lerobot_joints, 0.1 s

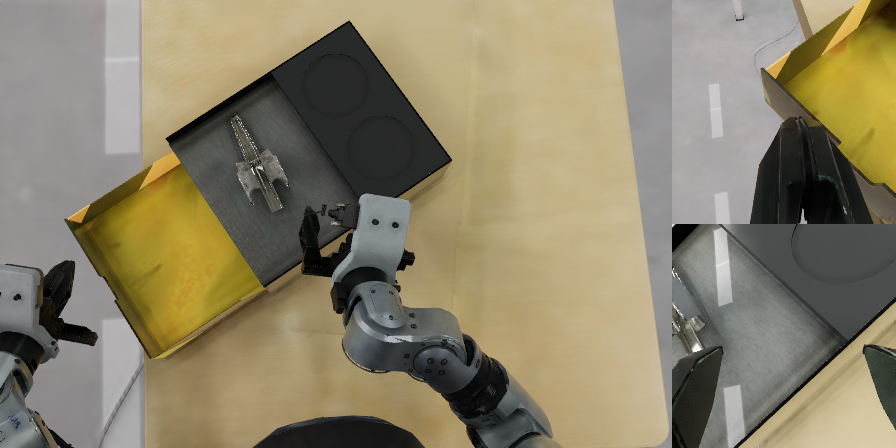R joints -33 -6 26 -27 75 35 -79, 294 -21 100, 75 8 -65, -19 -92 -33, 77. L joints -6 36 35 -16 -10 51 -51, 276 293 76, 78 -25 -57, -28 -96 4, 0. Camera 149 5 859, 19 -2 -98, -10 -99 0
{"right_j1.pos": -32.8, "right_j2.pos": -5.7, "right_j3.pos": 26.4, "right_j4.pos": -26.9, "right_j5.pos": 74.9, "right_j6.pos": 35.5, "right_j7.pos": -79.2, "right_grip.pos": 94, "left_j1.pos": -6.1, "left_j2.pos": 36.4, "left_j3.pos": 34.6, "left_j4.pos": -16.2, "left_j5.pos": -10.4, "left_j6.pos": 51.0, "left_j7.pos": -50.6, "left_grip.pos": 0}

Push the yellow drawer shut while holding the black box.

{"right_j1.pos": -32.4, "right_j2.pos": -5.5, "right_j3.pos": 26.8, "right_j4.pos": -27.1, "right_j5.pos": 75.0, "right_j6.pos": 35.6, "right_j7.pos": -79.4, "right_grip.pos": 95, "left_j1.pos": -6.5, "left_j2.pos": 36.4, "left_j3.pos": 34.8, "left_j4.pos": -16.7, "left_j5.pos": -10.2, "left_j6.pos": 51.2, "left_j7.pos": -50.4, "left_grip.pos": 0}
